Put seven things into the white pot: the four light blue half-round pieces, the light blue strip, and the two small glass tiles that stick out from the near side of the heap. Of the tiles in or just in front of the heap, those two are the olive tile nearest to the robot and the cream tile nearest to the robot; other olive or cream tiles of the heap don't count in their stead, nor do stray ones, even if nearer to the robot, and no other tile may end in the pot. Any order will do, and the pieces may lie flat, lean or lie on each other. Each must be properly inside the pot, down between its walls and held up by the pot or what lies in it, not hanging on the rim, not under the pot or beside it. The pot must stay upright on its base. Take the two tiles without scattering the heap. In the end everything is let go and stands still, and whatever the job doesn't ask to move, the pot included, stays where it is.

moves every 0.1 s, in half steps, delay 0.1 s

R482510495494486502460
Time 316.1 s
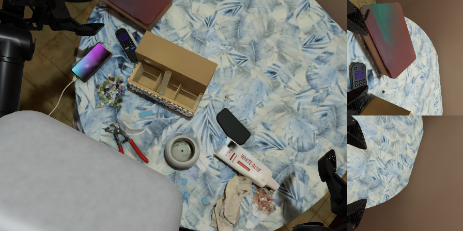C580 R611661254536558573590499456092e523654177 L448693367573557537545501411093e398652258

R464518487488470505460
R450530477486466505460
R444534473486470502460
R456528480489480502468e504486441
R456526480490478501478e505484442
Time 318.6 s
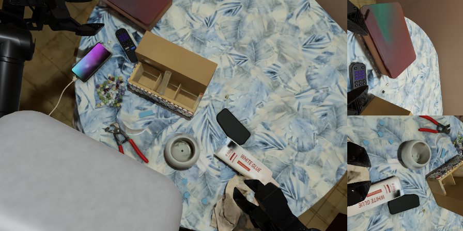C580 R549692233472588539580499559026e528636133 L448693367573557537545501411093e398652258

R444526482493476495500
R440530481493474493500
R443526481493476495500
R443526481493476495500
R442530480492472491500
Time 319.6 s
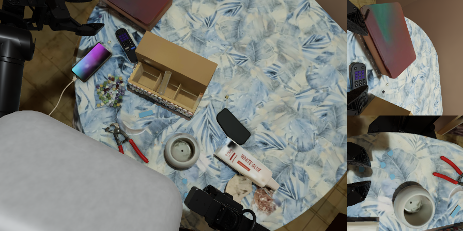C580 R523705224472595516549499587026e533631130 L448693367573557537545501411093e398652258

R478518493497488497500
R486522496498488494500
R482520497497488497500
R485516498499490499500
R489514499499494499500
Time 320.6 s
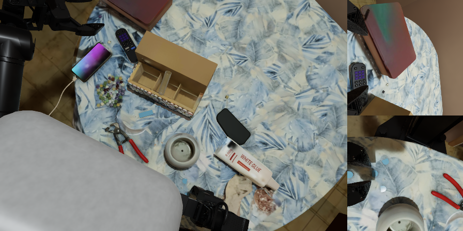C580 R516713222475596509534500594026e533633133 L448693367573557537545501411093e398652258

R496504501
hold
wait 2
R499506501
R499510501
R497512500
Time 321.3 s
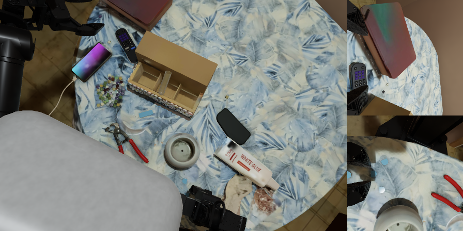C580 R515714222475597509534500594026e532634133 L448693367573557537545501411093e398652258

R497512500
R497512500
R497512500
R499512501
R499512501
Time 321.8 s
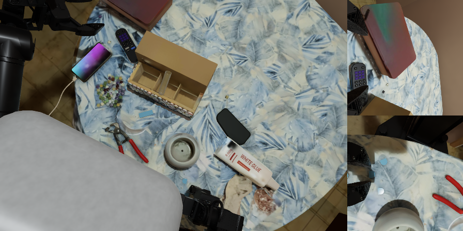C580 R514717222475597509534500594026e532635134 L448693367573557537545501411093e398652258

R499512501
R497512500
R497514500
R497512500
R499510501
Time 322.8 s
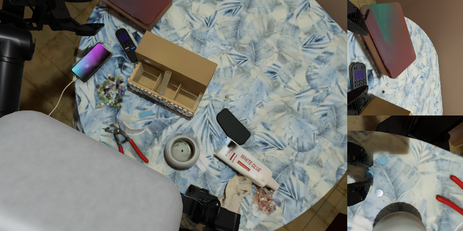C580 R514722222476597509533500594026e531636135 L448693367573557537545501411093e398652258

R500510500
R500510500
R500510500
R501508501
R500508500
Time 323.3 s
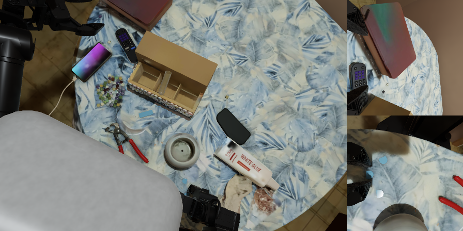C580 R515725222476597508533500594026e531636135 L448693367573557537545501411093e398652258

R500510500
R500510500
R500510500
R500500500
R500500500
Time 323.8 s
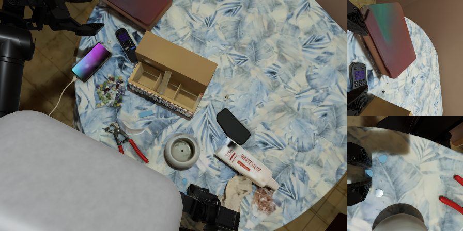C580 R515726222475596509533500594026e531636135 L448693367573557537545501411093e398652258

R500498500
hold
R500500500500500500481
R500500500500500500481
R500500500500500500486
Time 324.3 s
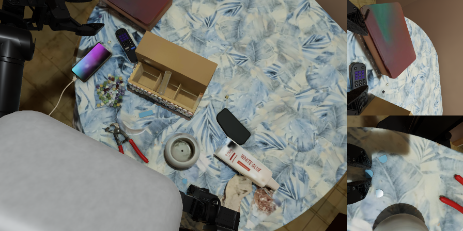C580 R515726222475597509533500594018e531637135 L448693367573557537545501411093e398652258

R500500500500500500493
R500500500500500500493
R500500500500500500493
R499470499500496500490
R499440499
R502408509502494496490
R502392514502492496490
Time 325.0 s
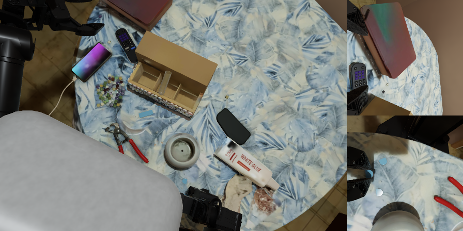C580 R514718222475597507531501595015e532636136 L448693367573557537545501411093e398652258

R497404554503492497490
R499426586502494496490
R494458599503494497490e517556600
R496484589503494497490e527538594
R497496578502494496490
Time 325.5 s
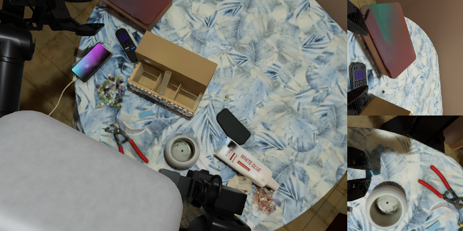C580 R513700237477597506526500597015e534644149 L448693367573557537545501411093e398652258

R497498554
R494508551501496499490
R494518559e523510568
R493520568499496499490e529506575
R499512547
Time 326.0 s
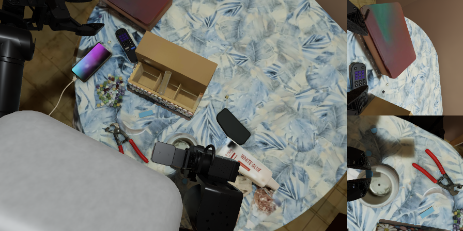C580 R511702252478597505523500597015e537649165 L448693367573557537545501411093e398652258

R494522527
R492532512
R493532507e518494511
R491526505500498500490e525490513
R501522504
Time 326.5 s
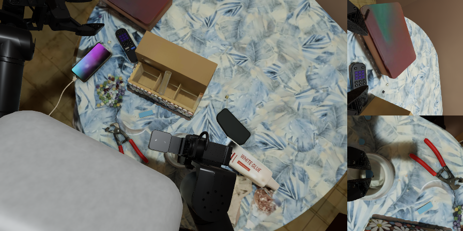C580 R509708258479598505522500598015e539649172 L448693367573557537545501411093e398652258

R500518503
R499514501
R496512504e514494509
R496512504e518492511
R503514503
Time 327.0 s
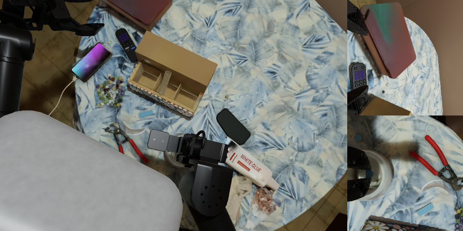C580 R508712259479598505521499598015e541648174 L448693367573557537545501411093e398652258

R503510500
R500506500500498500514
R500500500500498500505
Re514494506
Re514494506
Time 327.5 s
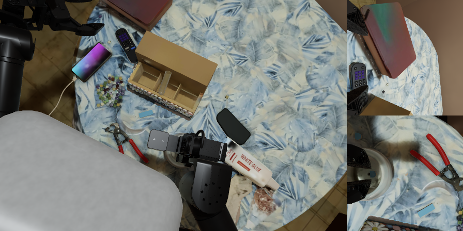C580 R509714259479598505520500598021e543648175 L448693367573557537545501411093e398652258

hold
hold
hold
R507472496500504500500
R515442492501508501500
R527442479501508501500
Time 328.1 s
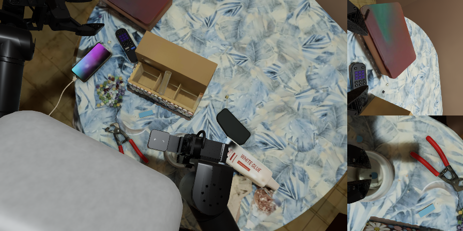C580 R509710258479598505522500598020e545646174 L448693367573557537545501411093e398652258

R535458458501508501500e545466457
R537468443500506503500e549458446
R538484440500504500506
R536500438500506500506
R531510430500506503505
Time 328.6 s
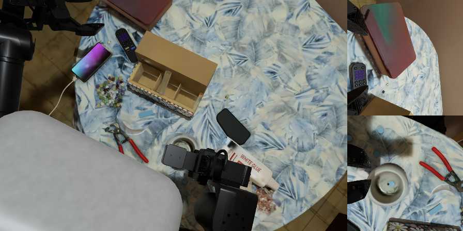C580 R518702247478597507528499596022e553638163 L448693367573557537545501411093e398652258

R521506452
R523506453499504501500
R526508445499506501500e520448445
R535512431499508501500
R523508453
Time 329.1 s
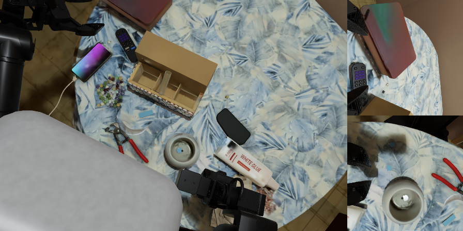C580 R525704233477597509532499595025e557628148 L448693367573557537545501411093e398652258

R521514452500504500500
R523522445500504500500
R528526432496506501500
R520518453
R511526474497504500500
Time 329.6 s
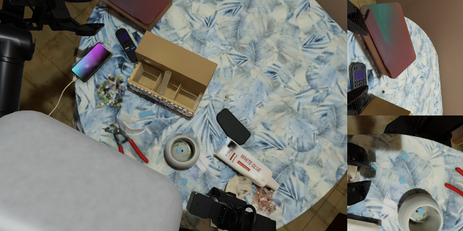C580 R530708221476597510535499594025e560615138 L448693367573557537545501411093e398652258

R501534489
R495536491500504503500
R493530493
R496524493
R496518496
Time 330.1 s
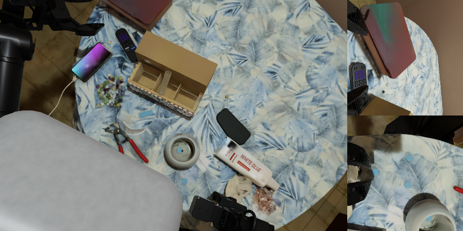C580 R531715218476597510537500593025e559614136 L448693367573557537545501411093e398652258

R496516496500502500500
R496516496
R496516496
R497516497499502501500
R497512497
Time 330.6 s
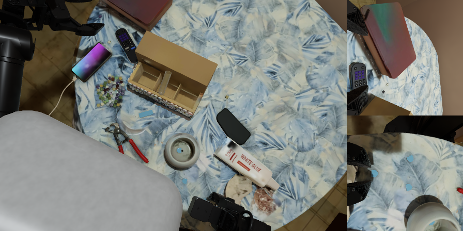C580 R531719217476597510538500592025e558616136 L448693367573557537545501411093e398652258

R499506499
hold
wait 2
R494510502500504500500
R493518504
R491518502500504500500
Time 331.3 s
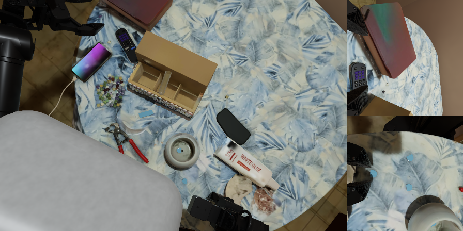C580 R530721217476597510540500592025e557617137 L448693367573557537545501411093e398652258

R496516501
R497510500
R497510500
R499512501
R499514501
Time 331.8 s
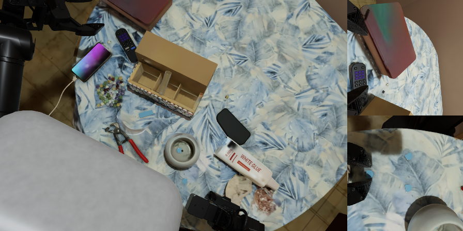C580 R529724218476597511541500591025e556620137 L448693367573557537545501411093e398652258

R501508501
R501504501
hold
R501502501500500500482
R501502501500500500482
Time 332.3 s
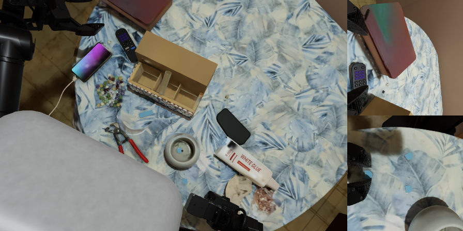C580 R529726218476597511541500591023e555621137 L448693367573557537545501411093e398652258

R501500501500500500487
R500502500500500500494
R500502500500500500493
R501500499500500500493
R500472497
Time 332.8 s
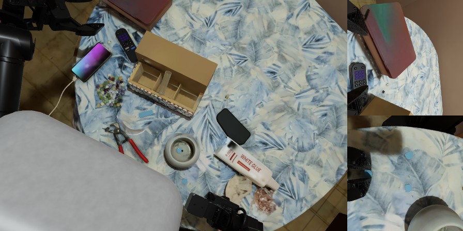C580 R529726218476596511541500591015e556620137 L448693367573557537545501411093e398652258

R501444499499496499490
R498412507500490497490
R496396514502490496490
R487404546503490497490
R475420571503488497490
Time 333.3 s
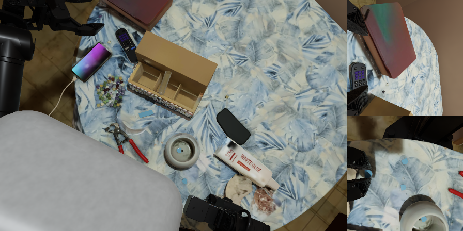C580 R528709219477597508537501593015e559616138 L448693367573557537545501411093e398652258

R468452585503490497490
R467478580503492500490
R470494575501494499490
R484496546
R480498547500494500490
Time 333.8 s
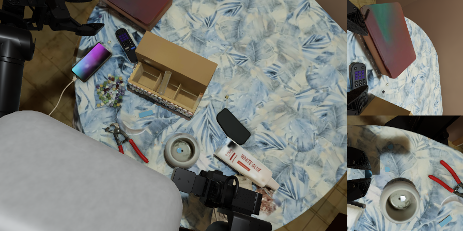C580 R521700236478597507530500595015e556632153 L448693367573557537545501411093e398652258

R478500557500494500490
R472498573501494499490
R485498543
R482508543501496499490e507508553
R477520550501494499490e505510563
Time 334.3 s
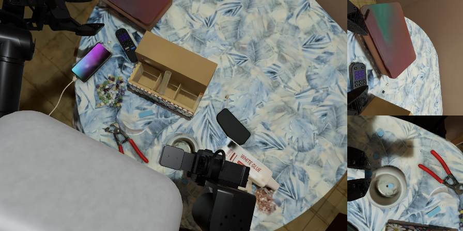C580 R516701248479598506526500597015e554639167 L448693367573557537545501411093e398652258

R473520556501492499490
R482514537
R489522521499498499490
R492530509e503498519
R493530507e506496513
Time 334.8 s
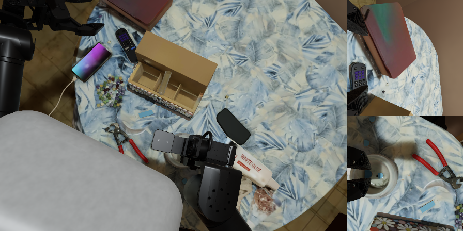C580 R511706257479598505523500597015e553642177 L448693367573557537545501411093e398652258

R496522504
R496518504500498500490
R493516504
R494514502
R493514501
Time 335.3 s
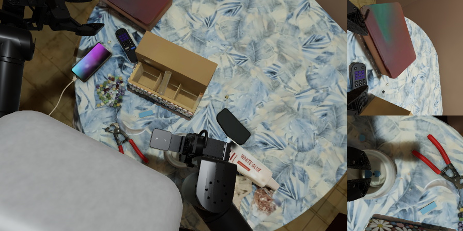C580 R510711259480598505522500598015e553642179 L448693367573557537545501411093e398652258

R493512501
R493512501e504498507
R494508500e507496507
R501502501500498500514
R503500500500500500505
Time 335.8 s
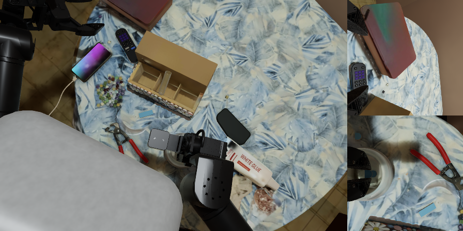C580 R509714259479598505521500598015e553642180 L448693367573557537545501411093e398652258

hold
hold
hold
hold
hold
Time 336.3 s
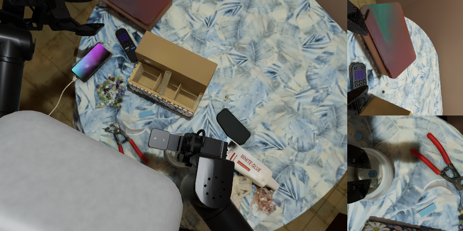C580 R509714259479598505521500598020e553641180 L448693367573557537545501411093e398652258

hold
R504476499
R509452498
R520440477503500503500
R527440452
R525472432500500503506
R516500430500500503506
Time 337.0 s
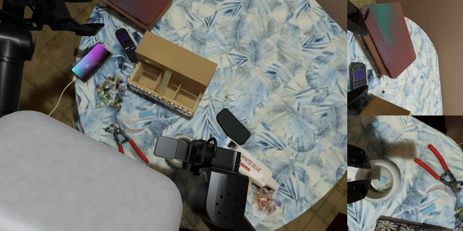C580 R514703252478597505522499598020e558637173 L448693367573557537545501411093e398652258

R513514433500502503505
R507524438
R505534442
R502536445497500503500
R501522467
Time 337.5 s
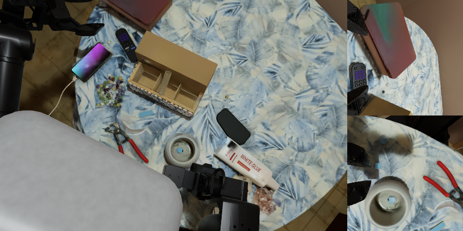C580 R516708237477597506523499597025e560631158 L448693367573557537545501411093e398652258

R497524484
R493528495
R492530494500500503500
R492524497
R495520494
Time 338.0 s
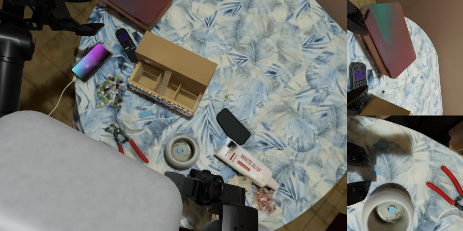C580 R516715234476597506523499597025e559630154 L448693367573557537545501411093e398652258

R495518497
R493516498
R493514498
R493514498
R492512497
